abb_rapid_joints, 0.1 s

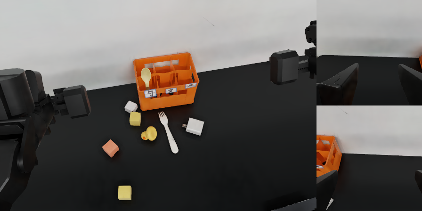R joints -1 70 74 -44 0 0, 353 -305 328, 76 -2 -65, -2 -100 0, 85. L joints -10 81 76 -31 -5 -4, 420 243 284, 81 -4 -58, -5 -100 0, 45. Camera 81 79 740, 48 -13 -87, -26 -97 0
T_ROB_R: MoveAbsJ [-0.7,69.8,73.8,-44.2,0.4,-0.1], vmax, fine, tool0;
T_ROB_R: g_MoveTo 84.9;
T_ROB_L: MoveAbsJ [-9.7,81.1,76.5,-30.8,-5.3,-3.9], vmax, fine, tool0;
T_ROB_L: g_MoveTo 44.6;

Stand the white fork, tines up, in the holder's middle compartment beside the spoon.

T_ROB_L: MoveAbsJ [-1.8,71.6,75.0,-40.7,-0.9,-1.5], vmax, fine, tool0;
T_ROB_L: g_MoveTo 45.1;
